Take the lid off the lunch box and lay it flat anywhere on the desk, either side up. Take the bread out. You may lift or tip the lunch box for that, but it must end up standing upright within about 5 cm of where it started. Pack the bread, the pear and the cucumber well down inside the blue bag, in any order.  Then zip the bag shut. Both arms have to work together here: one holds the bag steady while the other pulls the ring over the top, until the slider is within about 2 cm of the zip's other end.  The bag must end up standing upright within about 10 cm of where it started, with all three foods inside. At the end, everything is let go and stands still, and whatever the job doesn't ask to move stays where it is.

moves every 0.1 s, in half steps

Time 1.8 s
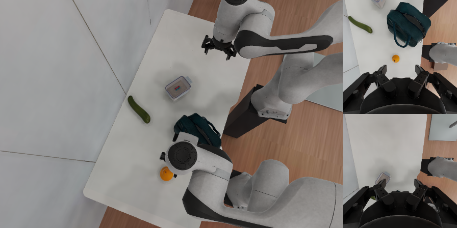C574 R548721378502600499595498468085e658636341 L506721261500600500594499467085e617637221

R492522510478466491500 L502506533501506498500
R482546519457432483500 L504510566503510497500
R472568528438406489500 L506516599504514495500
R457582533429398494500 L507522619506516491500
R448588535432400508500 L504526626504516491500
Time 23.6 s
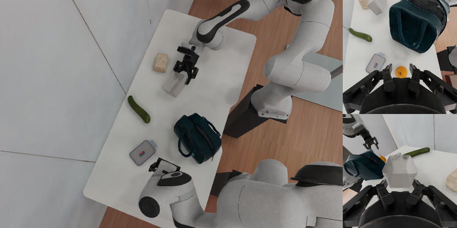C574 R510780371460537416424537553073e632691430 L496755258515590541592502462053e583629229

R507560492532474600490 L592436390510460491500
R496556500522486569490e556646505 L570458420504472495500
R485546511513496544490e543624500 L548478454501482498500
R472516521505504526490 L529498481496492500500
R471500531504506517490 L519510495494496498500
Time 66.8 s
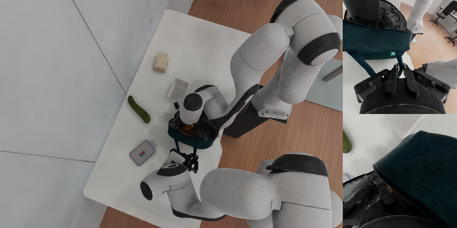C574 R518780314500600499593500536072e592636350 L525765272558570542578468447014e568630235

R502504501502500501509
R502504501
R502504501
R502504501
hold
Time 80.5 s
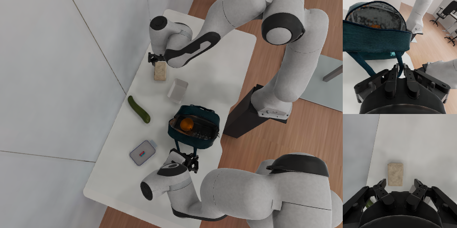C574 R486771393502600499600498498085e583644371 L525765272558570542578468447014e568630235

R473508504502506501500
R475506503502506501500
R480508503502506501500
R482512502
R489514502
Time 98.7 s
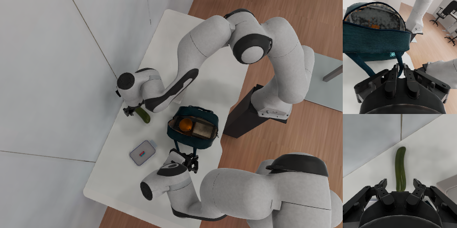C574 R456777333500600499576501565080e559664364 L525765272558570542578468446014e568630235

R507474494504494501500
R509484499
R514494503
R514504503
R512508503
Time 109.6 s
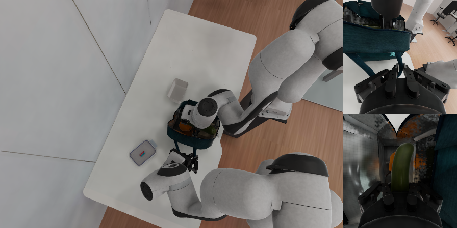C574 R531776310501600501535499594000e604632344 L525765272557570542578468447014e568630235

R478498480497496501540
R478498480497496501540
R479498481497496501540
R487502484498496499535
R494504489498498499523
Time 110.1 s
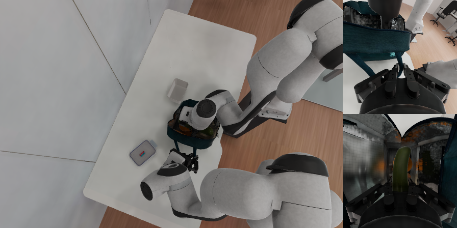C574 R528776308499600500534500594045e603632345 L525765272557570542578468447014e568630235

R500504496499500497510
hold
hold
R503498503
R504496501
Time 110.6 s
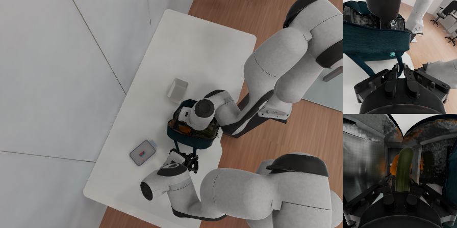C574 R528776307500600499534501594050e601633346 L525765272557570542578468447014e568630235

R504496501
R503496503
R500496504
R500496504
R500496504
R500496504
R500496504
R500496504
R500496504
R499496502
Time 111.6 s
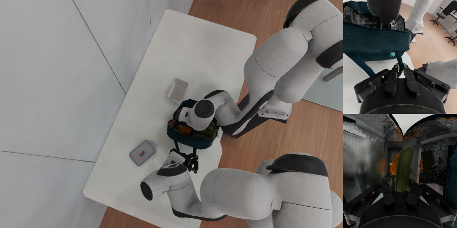C574 R528776307501600500534500594050e601633346 L525765272557570542578468447014e568630235

R499496502
hold
hold
hold
hold
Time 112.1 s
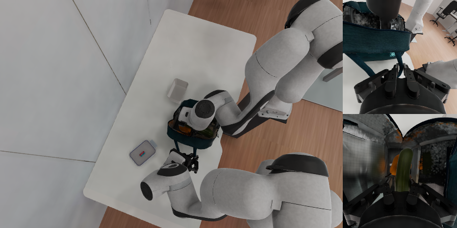C574 R528776308500600500534500594050e603632345 L525765272558570542578468447014e568630235

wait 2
R501468498
R501436496
R498402493
R495378491
R492354488502496507500
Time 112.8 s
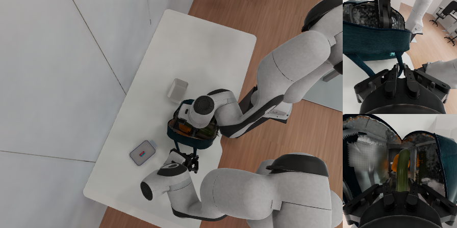C574 R528765307503600500536499593050e614631340 L526765272558570542578468446014e568630235

R491340484502494507500
R518354481500498506500
R542374480499502508500
R586432478499508508500 L505490519
R619480476500514511500 L513478537
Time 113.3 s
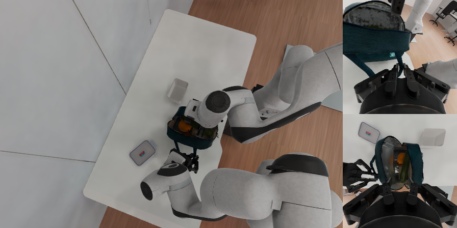C574 R534741302499600501538500593050e641633332 L526764272558570542578468446014e569630235

R639522479502518511500 L519468555
R650546486505522515500 L522460569
R636572493504522517500 L527460579
R617590497506524517500e614552527 L528462582
R576618504505524519495e548524510 L529478580
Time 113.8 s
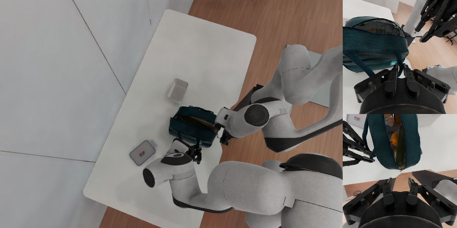C574 R560750296493600503549501587050e666641334 L529759282559570539576467444014e573629235

R545638507503524519495 L528492577500494500490
R518608509499516513495 L522522560500494500490
R507574505499510504500 L513548544500492500490
R501540496495504496500 L506546528500492500490
R496524488493504495500 L502540518501492498490
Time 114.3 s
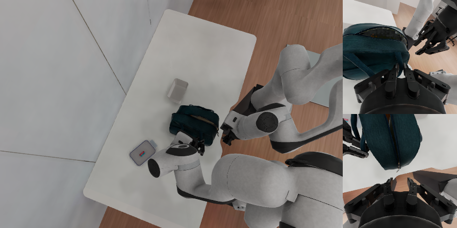C574 R564763298485599507555503583045e667642334 L532759290558571541577468445014e575629236

R496518488493502495500 L502536511
R496518488495502496500 L503534510
R497516490496500494500 L503534510
R501514492 L503534510
R501510492 L503534510
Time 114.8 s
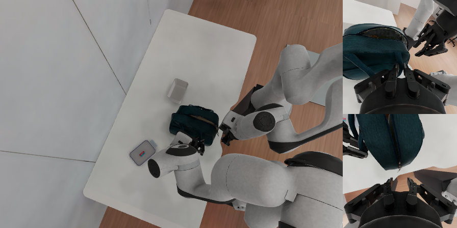C574 R563765298486599505557504582045e664640333 L532760290558570541577468445014e574629236

R500504494 L503534510
L503534510
L503534510
R501496503 L503532510
R500496504 L503532510
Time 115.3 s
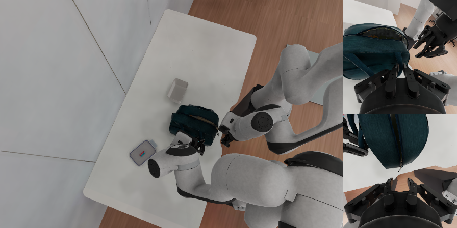C574 R564765296488599504556504583045e661639332 L532760291558570541577468446014e574629236

R500496504 L503532508
R500496504 L503532508
R500496504 L503532508
R500496504 L502530505
R500496504 L502530505
R500496504 L502530505
R500496504 L502530505
R500496504 L502530505
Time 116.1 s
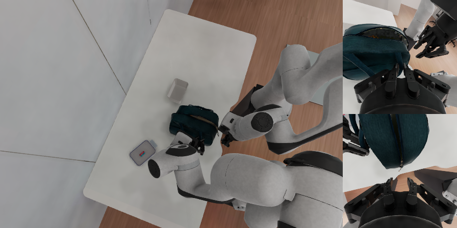C574 R563765296488599504556504583045e661639332 L532760291558570542578468446014e574629236

R500498504 L502530505
R502498505 L502530505
R505500504 L502530505
R505502504 L502530505
R504502501 L502530505
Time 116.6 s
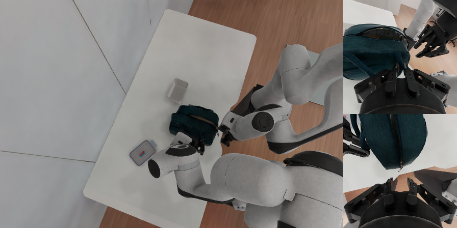C574 R563765297487599504556504583045e662640332 L532760291558570542578468446014e574629236

L502530505
L502530505
L502530505
L502530505
R499522504 L502530505
R497538507500498500500 L502530505
R494546509 L502530505
R489552506498496499500 L502530505
R487552501497496497500 L502530505
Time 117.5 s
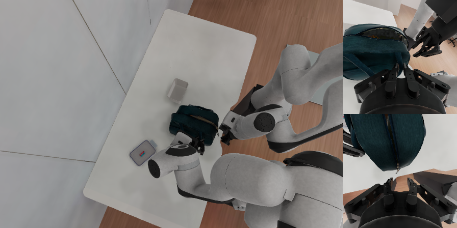C574 R563769300483598507555503584045e661640331 L532760291558570542578468446014e574629236

R486550497494496493500 L502530505
R488544491495498491500 L502530505
R491538490493498491500e410472482 L502530505
R488532487494498493495 L502530505
R484526485493498495495 L502530505
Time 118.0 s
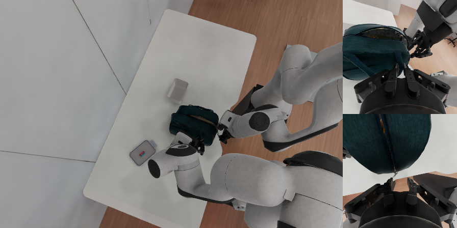C574 R562774302484598507554502584042e653637327 L532760291558570542578468446014e574629236

R479522481493498495495 L502530505
R480520479491500494500 L502530505
R483516476491500494500 L502530505
R489514474491500494500 L502530505
R491512473491498494500 L502530505
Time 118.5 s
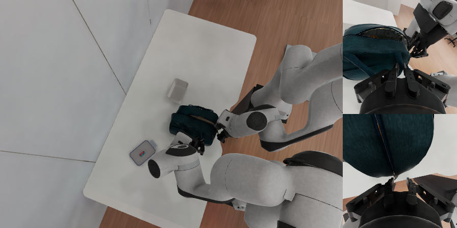C574 R560776303484598508554502584040e649636325 L532760291558570542578468446014e574629236

R493510474491498494500 L502530505
R493508474491498494500 L502530505
R493508474491498494500 L502530505
R496510477494498493460 L502530505
R500512483495498491460 L502530505
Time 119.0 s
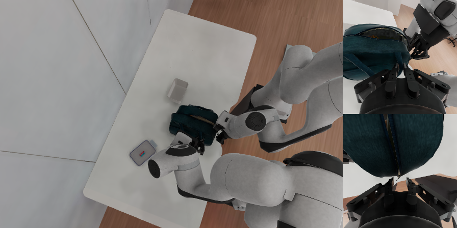C574 R559775301483598505554505584038e647636326 L532760291558570542578468446014e574629237

R506512491497498492462 L502530505
R509510495498500495478 L502530505
R509506499501500498494 L502530505
R509506504 L502530505
R511506504 L502530505
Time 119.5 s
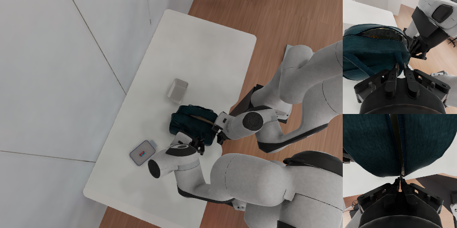C574 R558776299485599503553505584003e642634326 L532760291558570542578468446014e574629237

R511506504 L502530505
R511506504 L502530505
R511506504 L502530505
R511506504 L502530505
R511506504 L502530505
R511506504 L502530505
R511506504 L502530505
R511506504 L502530505
R511506504 L502530505
R511506504 L502530505
R511506504 L502530505
R511506504 L502530505
R511506504 L502530505
R516492508503486497497 L502538505
R522478511506472496497 L502548505
R523460511508462497497 L502546505
R523446513509460499497 L501546503
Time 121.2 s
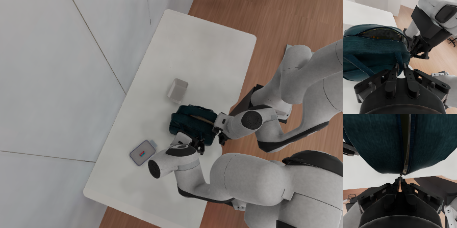C574 R560775299489599501542503591003e644634328 L532760291558569543577469445014e573629237

R515432517509468504497 L501544503
R507420520510476508497 L500544500494498500490
R500414522509486510497 L500544500494498500490
R496410520508492512497 L500544500494498500490
R491410518505496510497e630556514 L500544500494498500490
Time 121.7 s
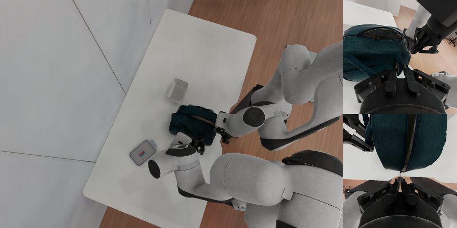C574 R561766300491600502531501595003e655636332 L532761291558569543577469445014e573629237

R485410516503498508497 L500544500494498500490
R481414516502498505497 L500544500494498500490
R476418518 L500544500494498500490
R470424521502500501497 L500544500494498500490
R469428520501500498497 L500544500494498500490
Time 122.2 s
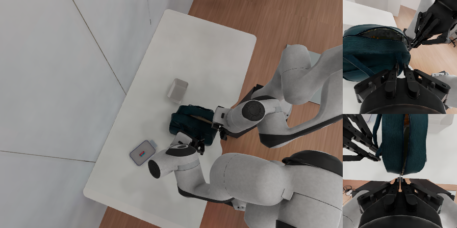C574 R556756303491600503530500595003e662640332 L532761291558569543577469445014e573629237

R466432517500500496497 L500544500494498500490
R463436513498500495497 L500544500494498500490
R461442513498500495497 L500544500494498500490
R460450510497498492497 L500544500494498500490
R456458508495498490497 L500544500494498500490
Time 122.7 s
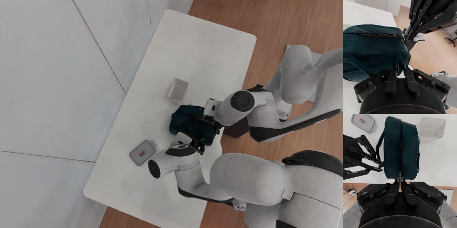C574 R547748308494600502530500595003e657638330 L532761291558569543577469445014e573629237

R453466505494498487497 L500544500494498500490
R448472506495498485497 L500544500494498500490
R444476506494498483497 L500544500494498500490
R442478505494498483497 L500544500494498500490
R438478504494498483497 L500544500494498500490
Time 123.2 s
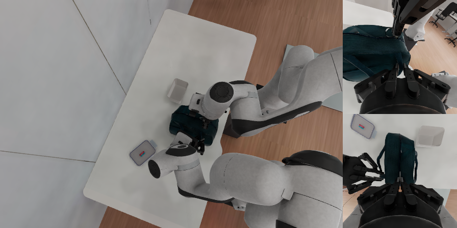C574 R536745312501600500531500595003e642633330 L532761292558569543577469445014e573629237

R438480504494498483497 L500544500494498500490
R438480504494498483497 L500544500494498500490
R440480505494498483497 L500544500494498500490
R440482505495498481497 L500544500494498500490
R443482503495498481497 L500544500494498500490
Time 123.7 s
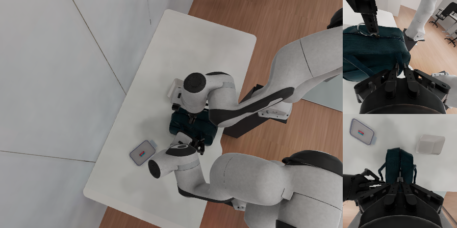C574 R523745316510599496530501595003e623630337 L532761292558569543577469445014e573629237

R442484501495498481497 L500544500494498500490
R444486500497500481497 L500544500494498500490
R447488499497502480497 L500544500494498500490
R449490497497502480497 L500544500494498500490
R452492496497502480497 L500544500494498500490
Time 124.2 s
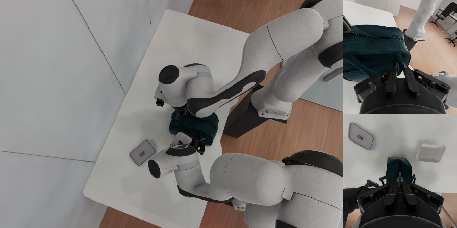C574 R511746321520598491529502596003e604632348 L532761292558569543577469445014e573629237

R454496497499502480497 L500544500494498500490
R457498496499502480497 L500544500494498500490
R462500494500500483497 L500544500494498500490
R465500491502500484497 L500544500494498500490
R470502488503500486497 L500544500494498500490
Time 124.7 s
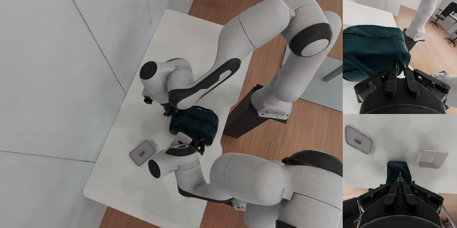C574 R502750324529595487530503595003e589638358 L532761292558569543577469445014e573629237

R473502487503500486497 L500544500494498500490
R476502484504500489497 L500544500494498500490
R478502485506498491497 L500544500494498500490
R482502485507498492497 L500544500494498500490
R487502484509498495497 L500544500494498500490
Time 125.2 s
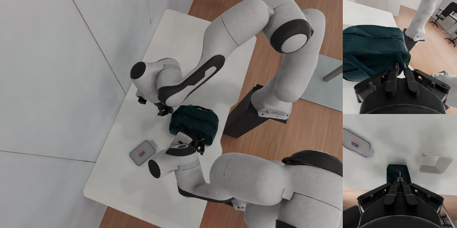C574 R497757325534593485530505595003e579644363 L532761292558569543577469445014e573629237

R489500483510498497497 L500544500494498500490
R492500482510498497497 L500544500494498500490
R492498482511500500497 L500544500494498500490
R493500480511500500497 L500544500494498500490
R495504481510500502497 L500544500494498500490
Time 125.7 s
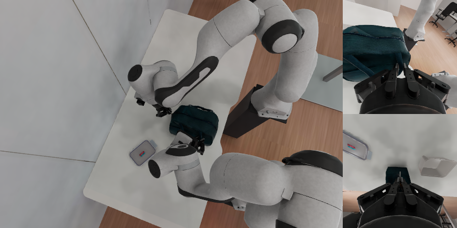C574 R495762325536592485531504595003e575648365 L532761292558569543577469445014e573629237

R497506480510498502497 L500544500494498500490
R499508480510498502497 L500544500494498500490
R501508481510498502497 L500544500494498500490
R503510482510498502497 L500544500494498500490
R503510482510498502497 L500544500494498500490
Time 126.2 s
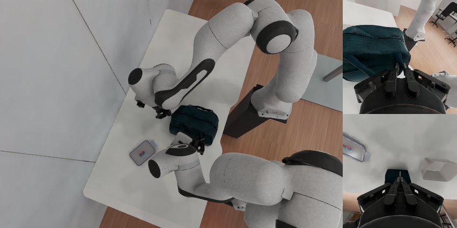C574 R495768325536592484530504595003e572650365 L532761292558569543577469445014e573629237

R505510483510500502497 L500544500494498500490
R504506484510500502497 L501544498494498500490
R503502486511500504497 L501544498494498500490
R501494487511498504497 L501544498494498500490
R500492489513498505497 L501544498494498500490
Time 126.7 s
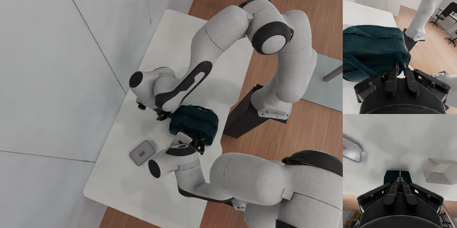C574 R496772324538591484530504595003e570652366 L532761292558569543577469445014e573629237

R497492490513498505497 L501544498494498500490
R497496490512500507497 L501544498494498500490
R499498491510500506497 L501544498494498500490
R499498491510500506497 L501544498494498500490
R499498491510500506497 L501544498494498500490
R499498491510500506497 L501544498494498500490
R499498491510500506497 L501544498494498500490
R499498491510500506497 L501544498494498500490
R499498491510500506497 L501544498494498500490
R499498491510500506497 L501542498494498500490
R499498491510500506497 L501542498494498500490
R499498491511500504532 L500532496494498500490
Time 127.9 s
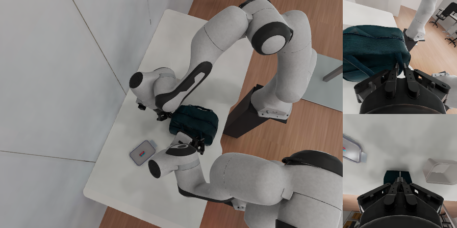C574 R496773324538591484530504595003e570653366 L532761292558569543578469445014e573629237

R499498491511500504532 L500522494494498500490
R499498491511498504531 L499512491494498500490
R504494484509498504519 L498500489494498500490
R508484480508498501506 L498490489494498500490
R508478484507498503500 L497480486494498500490
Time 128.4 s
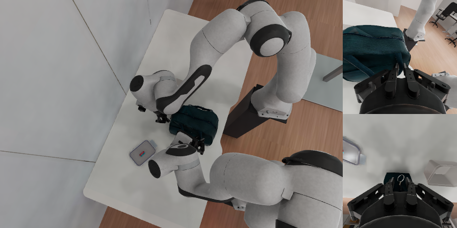C574 R496775322536592487530502595035e569653364 L532761292558569543578469445014e573629237

R498460499 L497480486494498500530
R488442515 L499480487494498500530
R482422523502500501508 L498480489494498498530
R482408523501500498508 L497482490496498499520
R485390516499500497528 L499482491496498499507
